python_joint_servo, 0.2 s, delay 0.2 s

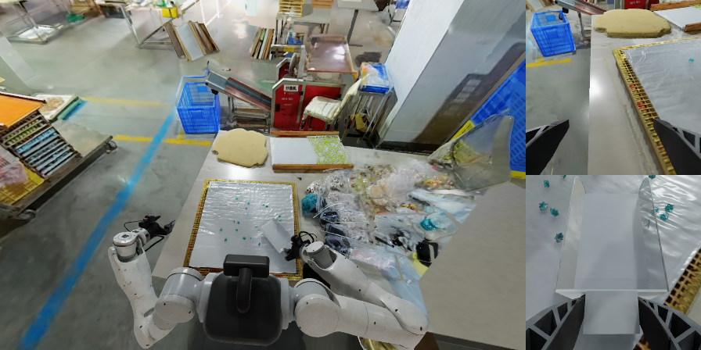R joints -137 -11 107 -140 68 39 -8, 292 -169 139, 42 42 -81, 66 -75 -5, 42. L joints 108 -62 -143 -112 1 47 -69, 356 462 220, 79 -19 -58, -23 -97 0, 80. Camera -109 -45 1216, 63 3 -78, 7 -100 2
right.servo_j([-2.387, -0.196, 1.860, -2.443, 1.186, 0.687, -0.133])
right.gripper.move(0.042)
left.servo_j([1.885, -1.078, -2.490, -1.961, 0.026, 0.815, -1.199])
left.gripper.move(0.080)

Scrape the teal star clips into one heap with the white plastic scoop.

right.servo_j([-2.572, 0.442, 2.017, -2.321, 1.172, 0.341, 0.168])
right.gripper.move(0.000)
